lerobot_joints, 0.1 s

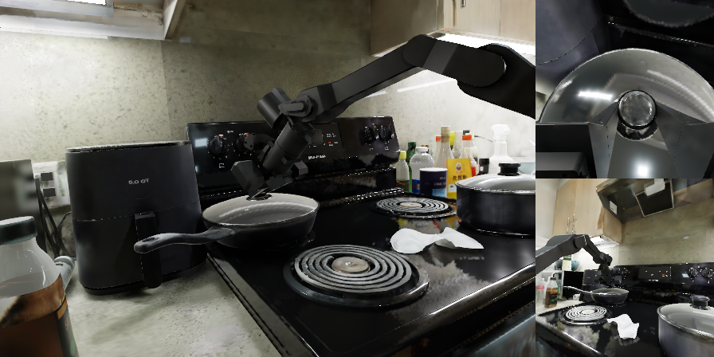R joints 10 140 125 -30 0 0, 636 112 101, 70 12 -70, 18 -98 0, 35. Camera 81 463 219, 82 -56 -13, -57 -82 -7
{"j1.pos": 9.9, "j2.pos": 140.4, "j3.pos": 125.3, "j4.pos": -29.6, "j5.pos": -0.2, "j6.pos": -0.3, "grip.pos": 41}

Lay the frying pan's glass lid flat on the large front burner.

{"j1.pos": 9.9, "j2.pos": 140.0, "j3.pos": 125.3, "j4.pos": -29.6, "j5.pos": 0.1, "j6.pos": -0.6, "grip.pos": 0}
